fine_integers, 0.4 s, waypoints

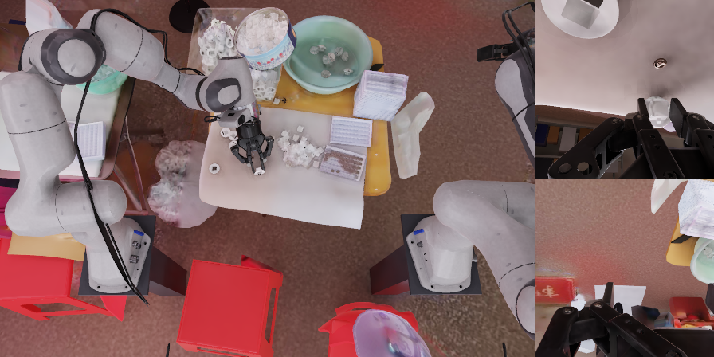R 352 -524 396, 48 2 -88, -3 100 1, 87. L 224 61 26, -65 -19 -74, 29 -96 -1, 28. Camera -265 11 1217, 36 2 -93, 0 -100 -2
35228,-52442,39592,-338,26371,238,8711,22440,6128,2631,28118,4133,-10869,2808

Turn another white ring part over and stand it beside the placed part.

35227,-52445,39594,-337,26371,238,8709,24440,6527,5231,28748,4123,-9520,2798
